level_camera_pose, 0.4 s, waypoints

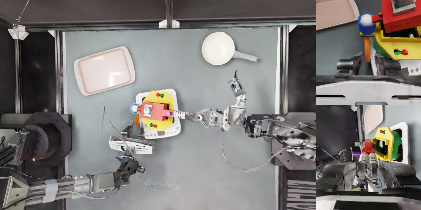R 64 594 -51, -91 40 11, 40 92 -5, 38. L -116 719 -96, 10 74 67, 99 -5 -10, 24. Camera 773, -6 100 -3, 100 6 0
R516649237409540511540592495038 L471680226510574567599495490024

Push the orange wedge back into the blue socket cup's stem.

R516649237409540511540592495000 L471682227509573567599495491023
